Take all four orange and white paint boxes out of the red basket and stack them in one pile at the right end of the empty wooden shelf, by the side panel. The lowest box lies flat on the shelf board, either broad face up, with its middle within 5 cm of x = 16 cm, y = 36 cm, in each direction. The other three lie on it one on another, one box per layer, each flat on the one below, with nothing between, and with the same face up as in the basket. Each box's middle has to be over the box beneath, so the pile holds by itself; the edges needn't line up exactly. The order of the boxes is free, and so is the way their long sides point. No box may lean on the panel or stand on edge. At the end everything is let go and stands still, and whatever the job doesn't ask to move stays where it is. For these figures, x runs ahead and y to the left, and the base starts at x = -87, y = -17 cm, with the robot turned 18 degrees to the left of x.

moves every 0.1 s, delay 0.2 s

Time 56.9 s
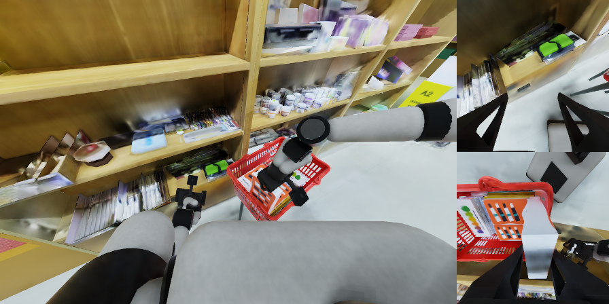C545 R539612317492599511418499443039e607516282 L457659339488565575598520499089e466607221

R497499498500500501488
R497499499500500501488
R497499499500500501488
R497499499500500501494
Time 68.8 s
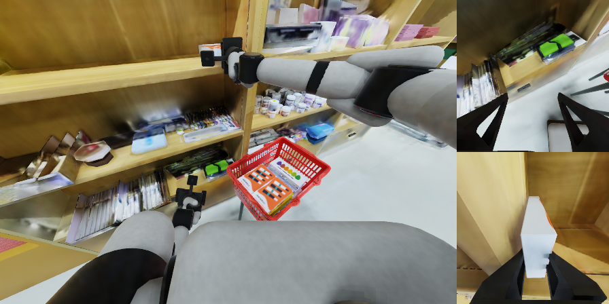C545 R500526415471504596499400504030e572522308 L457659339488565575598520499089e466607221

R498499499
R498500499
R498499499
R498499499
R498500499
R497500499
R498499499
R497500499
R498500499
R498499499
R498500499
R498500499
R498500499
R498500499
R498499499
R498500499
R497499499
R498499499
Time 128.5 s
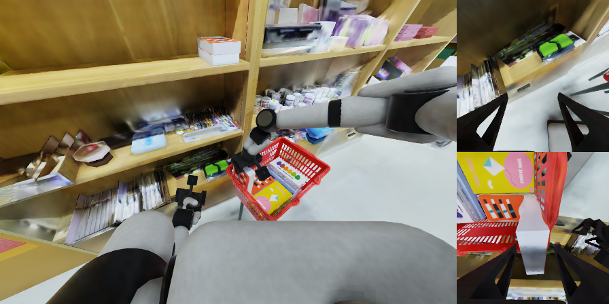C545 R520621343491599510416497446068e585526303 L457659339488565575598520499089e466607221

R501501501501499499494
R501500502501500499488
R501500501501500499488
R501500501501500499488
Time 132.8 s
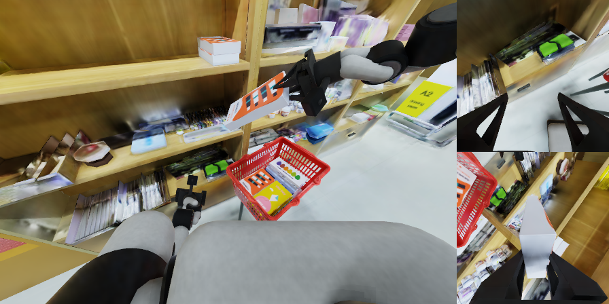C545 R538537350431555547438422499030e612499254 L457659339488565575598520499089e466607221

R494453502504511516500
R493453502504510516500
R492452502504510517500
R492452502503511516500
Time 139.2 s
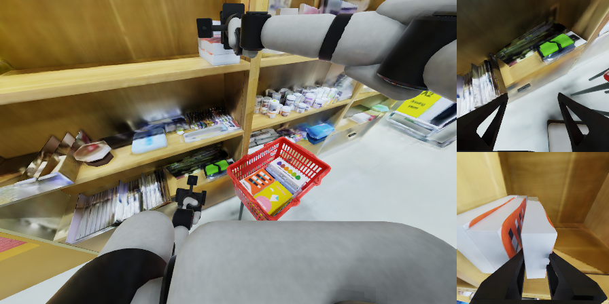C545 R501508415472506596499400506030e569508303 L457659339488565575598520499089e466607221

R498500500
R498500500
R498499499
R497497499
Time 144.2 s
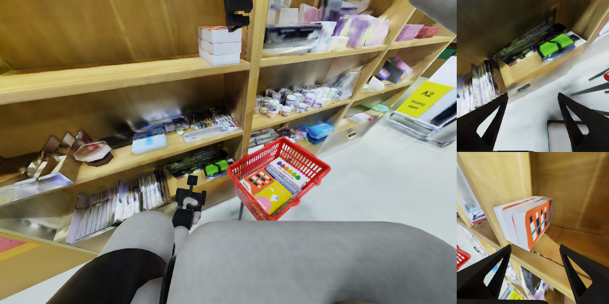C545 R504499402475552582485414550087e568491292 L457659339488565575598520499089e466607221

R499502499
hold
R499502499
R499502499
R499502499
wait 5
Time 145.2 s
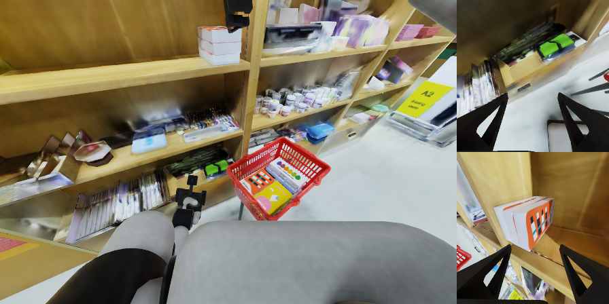C545 R504500402475552582485415550087e568491292 L457659339488565575598520499089e466607221

R505500487498502501500
R511500474496504503500
R517496468495505504500
R521489469495506505500
R522491469495506504500
R514493481497504502500
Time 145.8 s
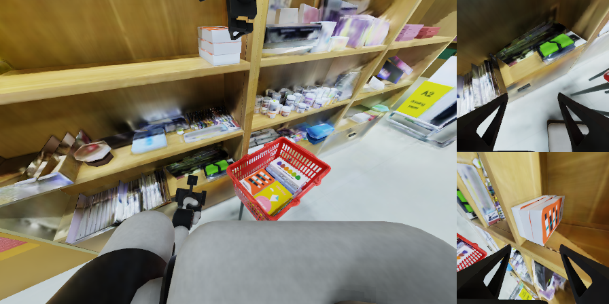C545 R507503392476558578492419558087e574488288 L457659339488565575598520499089e466607221

R516501485496505504485
R523510484492508506485
R524509485492507506492
R522514490494507505486
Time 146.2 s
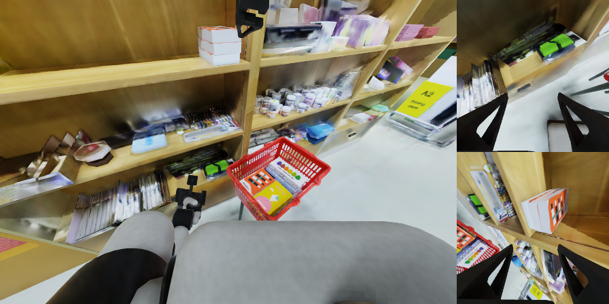C545 R512503384478562575499423563080e579486282 L457659339488565575598520499089e466607221

R518523490493507505486
R517529490492507506492
R512518495495505504500e511508503
R513518497496505503485e511509505
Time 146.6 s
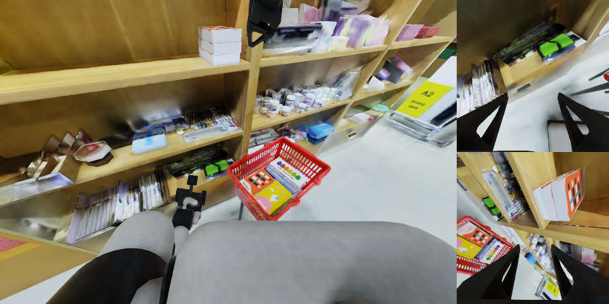C545 R521512377480570569513432573056e585487280 L457659339488565575598520499089e466607221

R512522496495505504485
R514530494493506505492
R511519497496505503500
R510519497496505503485
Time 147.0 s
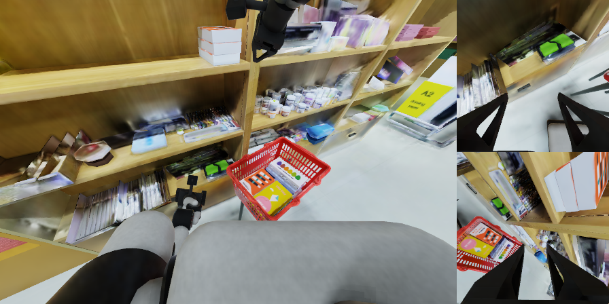C545 R525523374481575563522440577039e589491281 L457659339488565575598520499089e466607221

R511524495495505505485
R513531494493506506492
R513522498495505503500
R512519498495505503486
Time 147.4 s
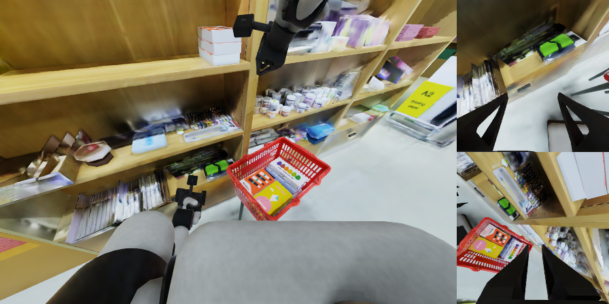C545 R529533372480579558530449580023e593495283 L457659339488565575598520499089e466607221

R512522496494507505486
R516529495492508506493e514518505
R520532496491508506493
R522531498492508506493
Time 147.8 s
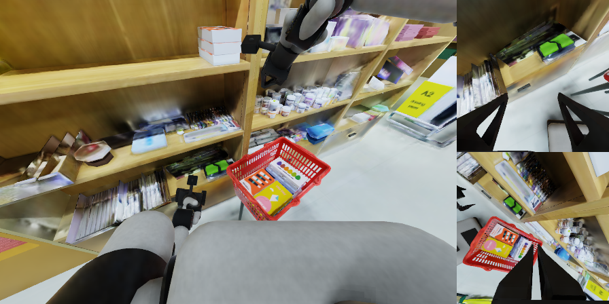C545 R533544370480583552540459582007e597499284 L457659339488565575598520499089e466607221

R523528499493508505500
R515516501496505503500
R515516502496504504500
R519520504495506505500
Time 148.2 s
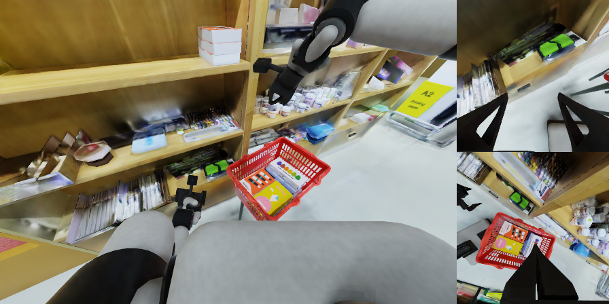C545 R541556368479587544550471582000e601505284 L457659339488565575598520499089e466607221

R526527504493508505500
R520520504495505503500
R518518504495504503500
R520520506495505504500
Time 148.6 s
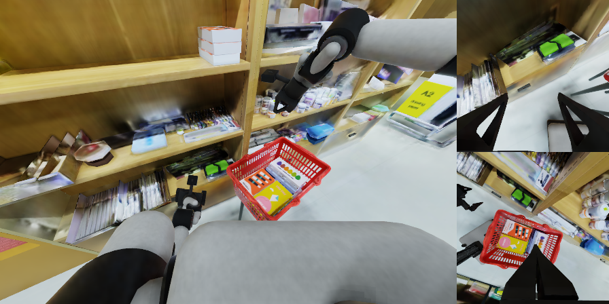C545 R548566368476590537557482580000e605509284 L457659339488565575598520499089e466607221

R526525508495507505500
R520519506497505503500
R519519506497504502500
R519523507496505503500
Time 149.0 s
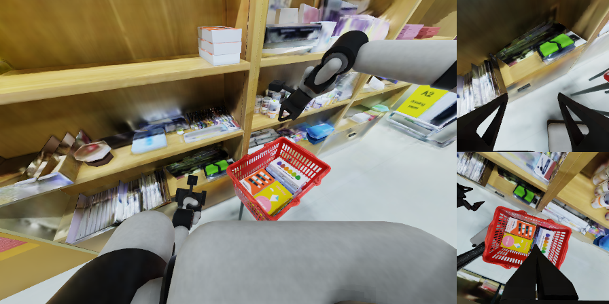C545 R555575368473591531563492578000e607513284 L457659339488565575598520499089e466607221

R524527509495506504500e506517503
R517520506496504503500e505514503
R516520506497504502500
R517523507497504502500
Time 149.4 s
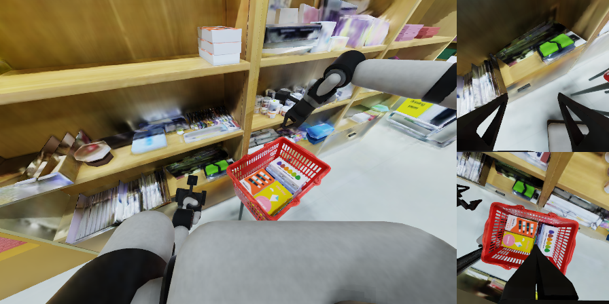C545 R561585369470592526567501574000e608518284 L457659339488565575598520499089e466607221

R521529509497505503500
R513522505497503502500
R509522505497503502500
R508525507498503502500
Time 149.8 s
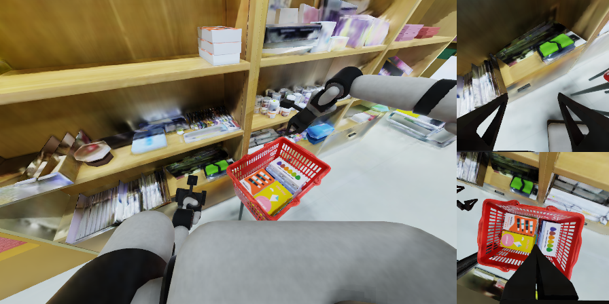C545 R568595370469592522571507570000e609523286 L457659339488565575598520499089e466607221

R511532509498504502500
R509525504498502501500
R503524504498501502500
R501527506499502502500
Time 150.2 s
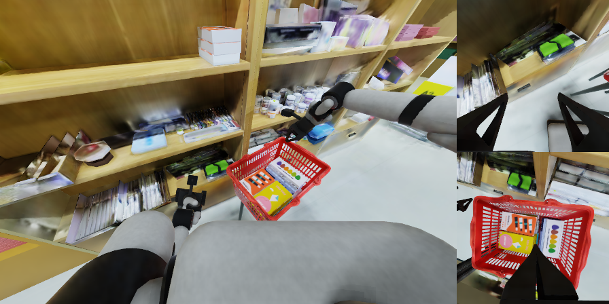C545 R571606371467592519573513567000e608529288 L457659339488565575598520499089e466607221

R502533508499503501500
R502526503
R501525504
R500527508501501500500
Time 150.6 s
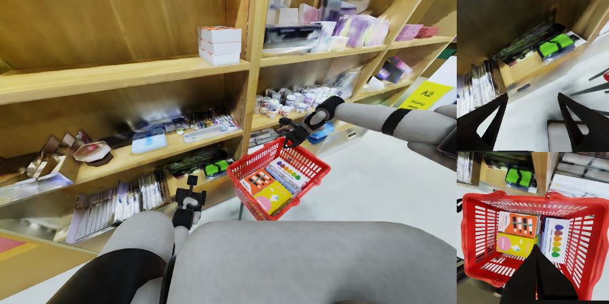C545 R571617372465592516574517564000e607535291 L457659339488565575598520499089e466607221

R501530509e493524507
R500526504499501501500e495521504
R499521503
R500516505
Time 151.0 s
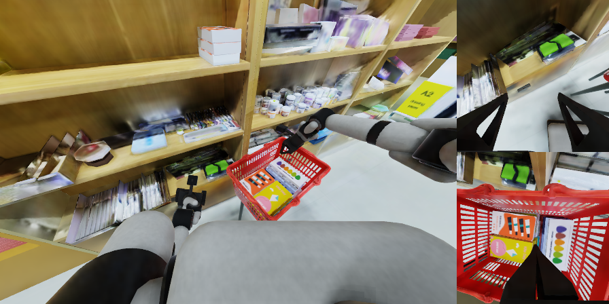C545 R570628373464592516575518564000e604542293 L457659339488565575598520499089e466607221

R499512507501501500500
R499510506
R501509504
R501507504
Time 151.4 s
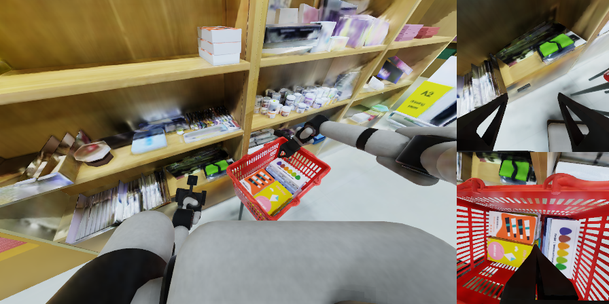C545 R570635374464592515575519563000e602547294 L457659339488565575598520499089e466607221

R502505505
R501505506501501500500
R501506505
R501506504
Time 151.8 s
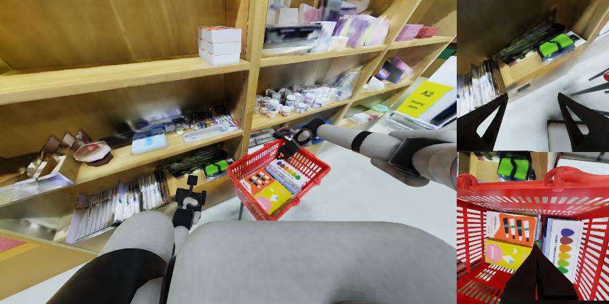C545 R569638374464592515575520563000e601549295 L457659339488565575598520499089e466607221

R501502504
R502500504
R503498504
R504498504
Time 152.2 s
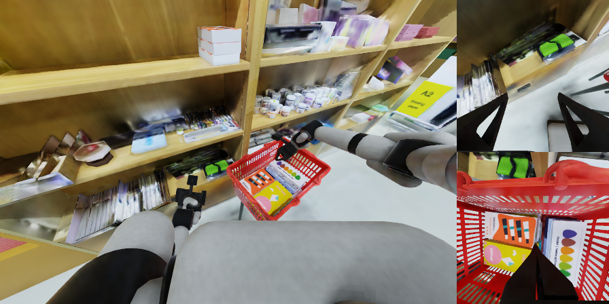C545 R568640374464592514576520562000e600551296 L457659339488565575598520499089e466607221

R504498504
R504498504
R504498504
R504498504
R503498503
R501499502
R501499501
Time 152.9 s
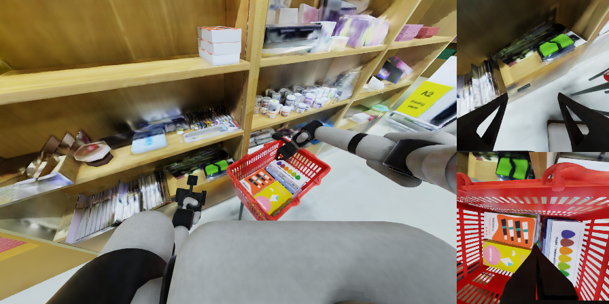C545 R569640375464592515576520562000e600551296 L457659339488565575598520499089e466607221

hold
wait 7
R498513498501500502500
R497528496503500503500
R498531492
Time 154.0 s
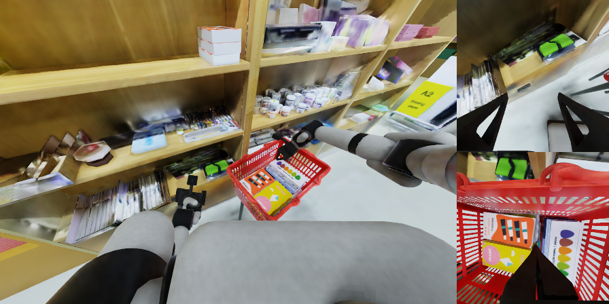C545 R569640376463592516576519563000e600551296 L457659339488565575598520499089e466607221

R498534489500500502500
R496534494502499503500
R497527497502500503500
R495530493500500503500
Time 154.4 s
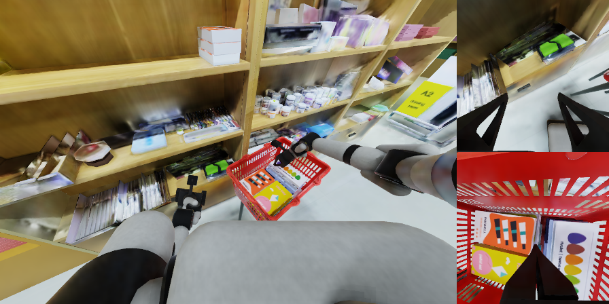C545 R568652374460590519575519564000e599558295 L457659339488565575598520499089e466607221

R494533493499499504500
R494528494499499503500
R494524493498499502500
R493520497498499503500
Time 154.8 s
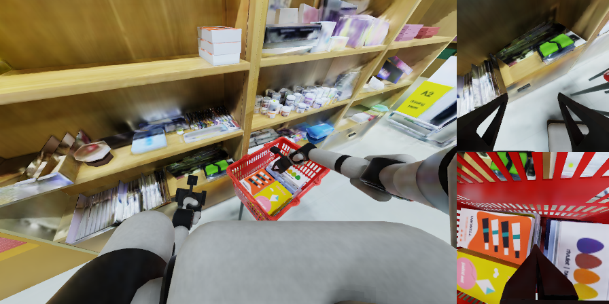C545 R568664373457588521574521564000e595565295 L457659339488565575598520499089e466607221

R495515498
R495510498
R489506493496496505500
R484503488493494509500
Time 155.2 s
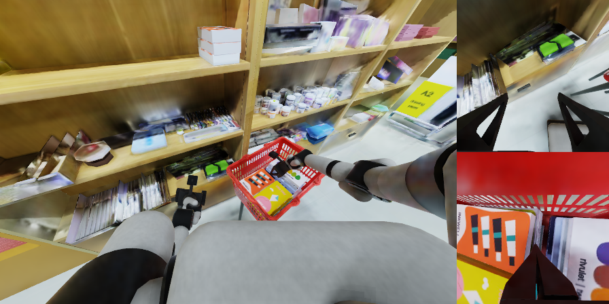C545 R567671372455587519572524565000e590569297 L457659339488565575598520499089e466607221

R484500489495496507500
R484498490498498503500
R483495491
R483493491498499502500
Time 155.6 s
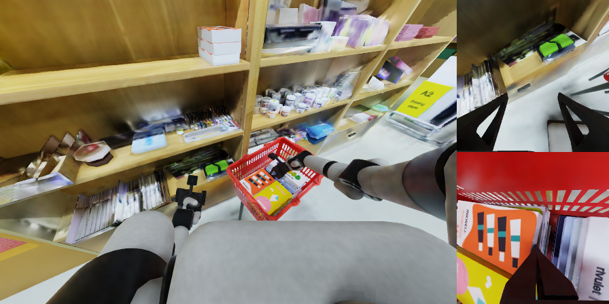C545 R565672370449585514568531566000e588570298 L457659339488565575598520499089e466607221

R483489491497499501500
R482486490497499501500
R482479491497499500500e513493494
R483476490496499499500
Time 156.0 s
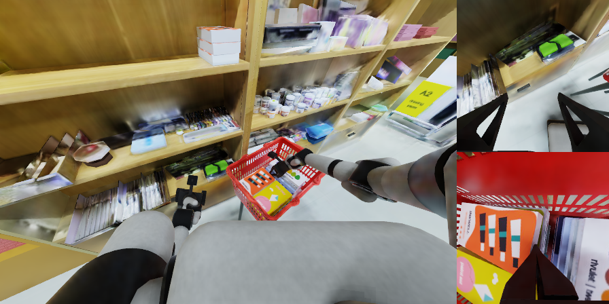C545 R564669370451586515570528566000e591568296 L457659339488565575598520499089e466607221

R481470490500493498500
R479466490504486497500
R477465488505484496500
R477467485504484495500
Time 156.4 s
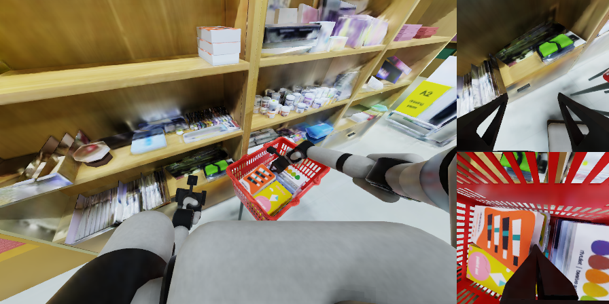C545 R562657369457589515568522570000e598562294 L457659339488565575598520499089e466607221

R477471483504484495500
R476473482503483494500
R474473480503483494500
R470471479504482494500
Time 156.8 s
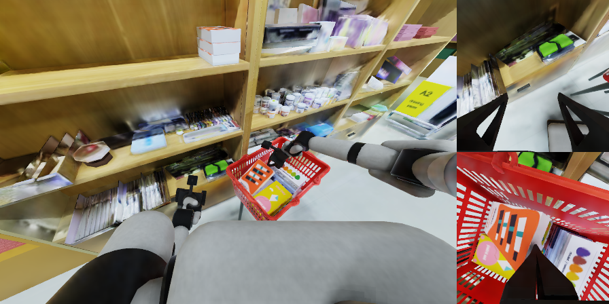C545 R556643367462591515554508584000e603552292 L457659339488565575598520499089e466607221

R466474477504482493500
R465477476503483493500
R463481475502483494500
R462484474502482494500
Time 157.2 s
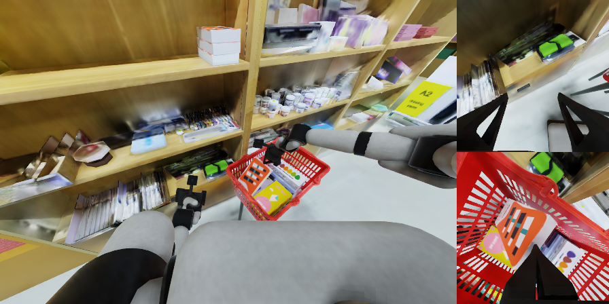C545 R547632362470594514534496594000e603543293 L457659339488565575598520499089e466607221

R471491479500488496500
R471494477500487496500e492499506
R472496474501485494500e490497507
R477498478499489496500
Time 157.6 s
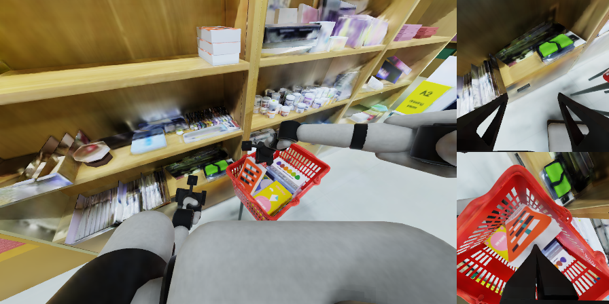C545 R536626356476596514515489598000e601538295 L457659339488565575598520499089e466607221

R477500479498488497500
R482502480500486495500
R485503482500489496500
R484503481499487497500
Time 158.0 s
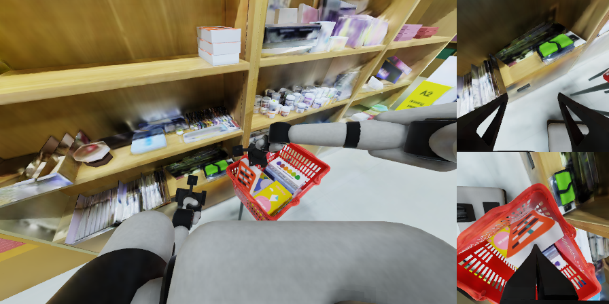C545 R529624351480597514498486599000e597536297 L457659339488565575598520499089e466607221

R487504483500485496500
R492504486499489497500
R496496490500488497500
R501488493502483496500
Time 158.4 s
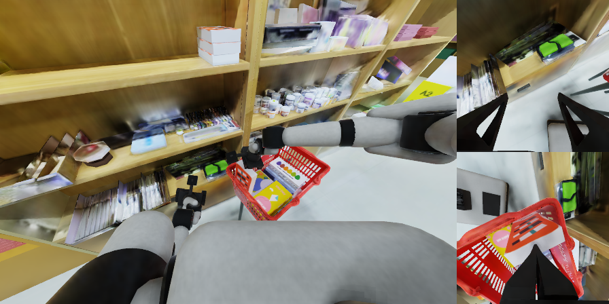C545 R523624346483598513480484597000e594533299 L457659339488565575598520499089e466607221

R501486495503481495500
R500484500504481495500
R500491500506465494525
R502497499507450493525
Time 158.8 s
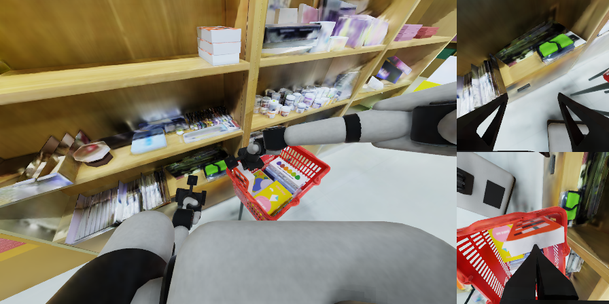C545 R522621344485598511457484589000e593528298 L457659339488565575598520499089e466607221

R506500502508446492540
R505498505509446493529e495494502
R502498503509445494535e491498505
R499498502508445495522
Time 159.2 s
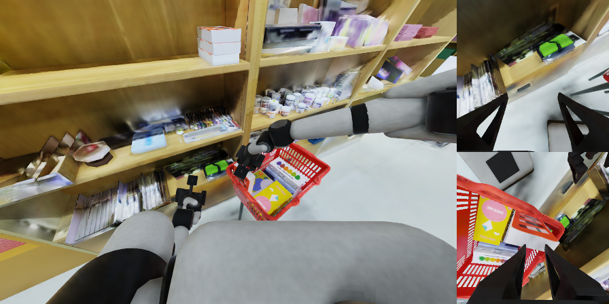C545 R522619343486599510409483537040e592521297 L457659339488565575598520499089e466607221

R499499501507445494511
R497497502508445494500
R496496503505469497500
R497498500501492499500
